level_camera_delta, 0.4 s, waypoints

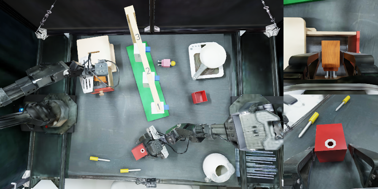R -44 829 -167, -81 38 -45, -48 1 88, 64. L -237 760 164, 32 95 4, 15 0 -99, 35. Camera 851, -5 99 11, 100 5 0

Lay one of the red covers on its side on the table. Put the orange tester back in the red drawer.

R530452512500502499472 L500505500500500500512
